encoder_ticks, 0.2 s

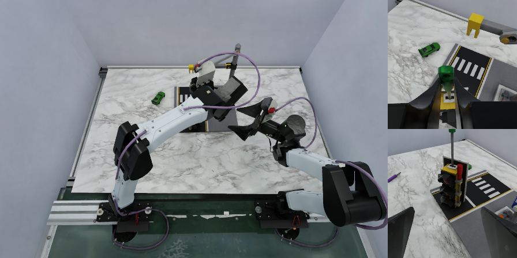R joints 8 75 22 61 -53 5, 303 -123 198, 49 87 8, 87 -49 1, 85. L joints -55 115 111 -54 -75 -58, 391 37 262, 86 47 -22, 48 -88 1, 14. Camera -108 40 840, 49 -1 -87, -1 -100 0
2134,2904,2296,2742,1441,2105,85,1428,3352,3316,1431,1196,1386,14

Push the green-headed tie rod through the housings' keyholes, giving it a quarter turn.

2134,2904,2296,2742,1441,2105,86,1429,3345,3274,1479,1204,1395,0
